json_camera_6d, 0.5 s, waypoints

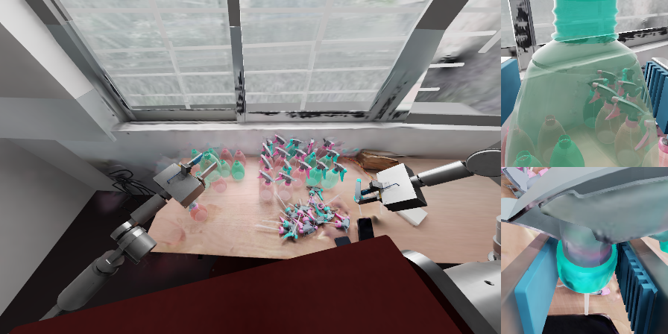R 443 124 565, -41 46 79, 39 -69 61, 30. L -164 -20 526, 58 -63 51, 81 46 -37, 63. Base. Head -11 51. Camera 754, 0 -62 -78
{"right": {"position": [0.443, 0.124, 0.565], "rotation": [-0.827, -0.552, -0.102, 0.389, -0.694, 0.606], "gripper": 0.030}, "left": {"position": [-0.164, -0.020, 0.526], "rotation": [0.001, -0.627, -0.779, 0.811, 0.456, -0.366], "gripper": 0.063}, "base": [0.000, 0.000, 0.000], "head": [-0.199, 0.899]}

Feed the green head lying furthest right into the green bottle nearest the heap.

{"right": {"position": [0.443, 0.124, 0.565], "rotation": [-0.814, -0.576, -0.079, 0.420, -0.676, 0.605], "gripper": 0.023}, "left": {"position": [-0.163, -0.020, 0.526], "rotation": [0.000, -0.627, -0.779, 0.811, 0.455, -0.367], "gripper": 0.057}, "base": [0.000, 0.000, 0.001], "head": [-0.197, 0.897]}
